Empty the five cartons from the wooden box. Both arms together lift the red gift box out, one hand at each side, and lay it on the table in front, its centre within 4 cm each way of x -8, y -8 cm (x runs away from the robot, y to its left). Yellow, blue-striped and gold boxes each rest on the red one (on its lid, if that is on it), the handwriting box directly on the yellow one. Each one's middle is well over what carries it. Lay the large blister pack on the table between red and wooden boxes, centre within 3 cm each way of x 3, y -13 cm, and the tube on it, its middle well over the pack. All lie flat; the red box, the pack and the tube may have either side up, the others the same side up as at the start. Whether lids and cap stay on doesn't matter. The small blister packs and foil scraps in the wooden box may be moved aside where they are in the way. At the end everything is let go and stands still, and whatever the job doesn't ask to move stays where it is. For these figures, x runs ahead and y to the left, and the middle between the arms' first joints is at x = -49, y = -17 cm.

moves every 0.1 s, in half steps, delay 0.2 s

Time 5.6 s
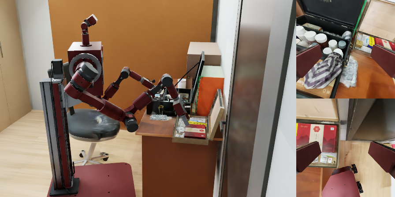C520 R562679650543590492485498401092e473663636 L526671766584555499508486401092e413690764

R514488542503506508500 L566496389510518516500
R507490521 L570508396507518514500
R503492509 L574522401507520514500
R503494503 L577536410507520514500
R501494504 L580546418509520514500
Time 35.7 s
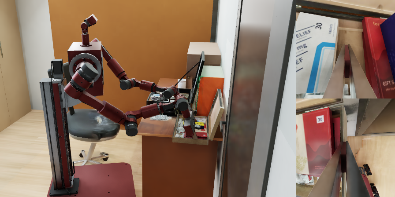C520 R575710652536593511480519404000e476666628 L588714711557579477480486403000e471651754

R505500521
R507500527
R509500533
R500500500500500500500
R500500500500500500500
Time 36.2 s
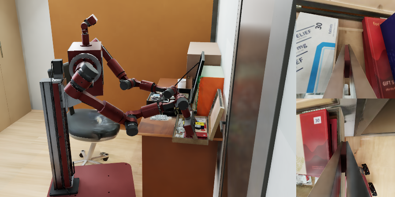C520 R575710651535593508480516403000e476666628 L588714711557579477480486403000e471651754

hold
hold
hold
hold
R500492500496500499500
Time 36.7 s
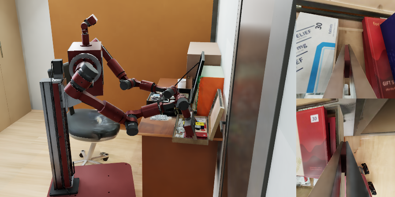C520 R575711650534594508480515403000e477665629 L588714711557579477480486403000e471651754

R503484501491500499500
R501486504480500503500
R502494506470500506500
R503498509472498505500
R504500511476498504500
R502506512486500503500
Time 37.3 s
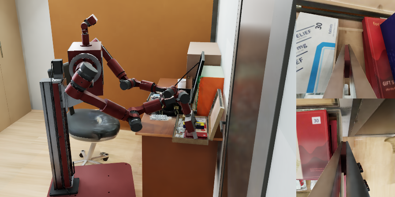C520 R576709651533594492479499402000e480661631 L588714711557579477480486403000e471651754

R503508514
R503508516
R504504518
R505502521
R506500523
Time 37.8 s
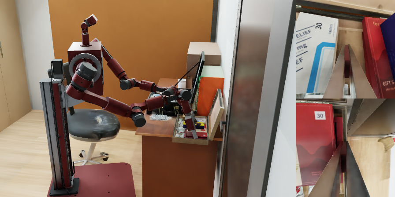C520 R576710654531594484479490403000e483656634 L588714711557579477480486403000e471651754

R504498524
R504498524
R505500520
R505500513
R503500508
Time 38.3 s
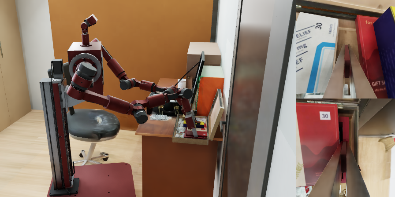C520 R577711660531594484479490403000e485652636 L588714711557579477480486403000e471651754

hold
hold
hold
R499498498508500499500 L501502496
R501496496516500497500 L501502491504500499500
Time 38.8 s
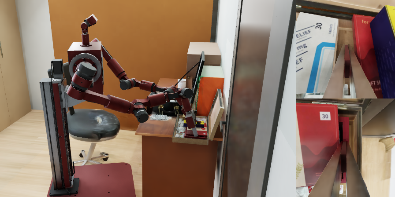C520 R578711661531594484479490403000e486651636 L588714711557579477480486403000e471650754

R500500500518500496500 L499500490
R500504506514500497500 L497498486
R501502510508500499500 L498500488
R502500512 L499500490
R503500508 L500500494
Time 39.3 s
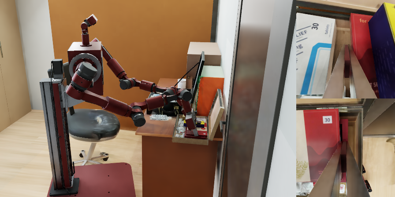C520 R578710661533594494480501402000e483655635 L588714709557579478481487403000e471649752

R501500504
R499494504 L499494496
R499490504 L499490496
R499488504 L499488496
R501488504 L499488496
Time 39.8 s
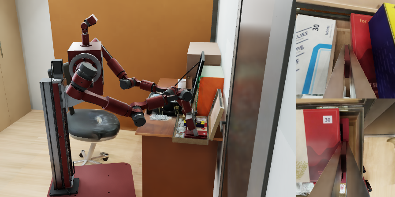C520 R578710661533594494480501402000e483655635 L588713709557579479481488403000e471649752

R501492504 L499494496
R499498504 L499498496
R499500504
L501498496
R501498504
